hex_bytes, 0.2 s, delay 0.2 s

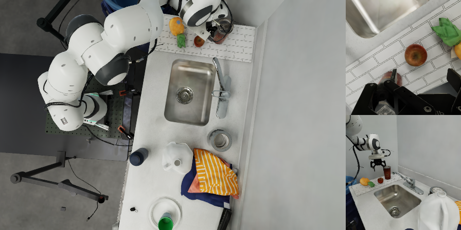R 138 989 491, 1 100 -1, -78 2 63, 87. Camera 1131, -1 100 6, 100 1 0

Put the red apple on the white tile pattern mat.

7FA805800800800800002
